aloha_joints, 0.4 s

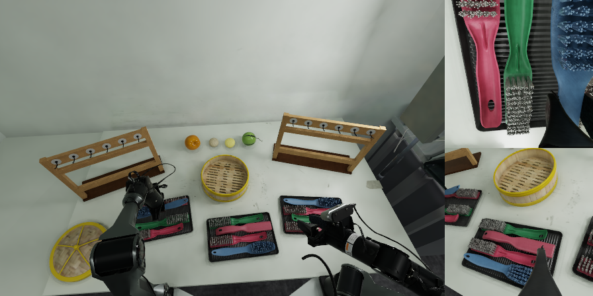R joints 56 30 -37 -21 51 46, 154 -180 256, 65 48 -58, 38 -88 -29, 45. L joints 7 92 -58 -7 54 -87, 305 316 86, 10 -8 -99, 99 14 9, 22. Camera -71 74 926, 62 -2 -79, -6 -100 -2
[0.129, 1.607, -1.018, -0.122, 0.948, -1.516, 0.22, 0.981, 0.531, -0.637, -0.365, 0.883, 0.806, 0.45]

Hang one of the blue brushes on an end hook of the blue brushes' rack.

[0.074, 1.428, -0.934, -0.349, 1.006, -1.379, 0.12, 1.042, 0.401, -0.504, -0.484, 0.683, 0.819, 0.46]
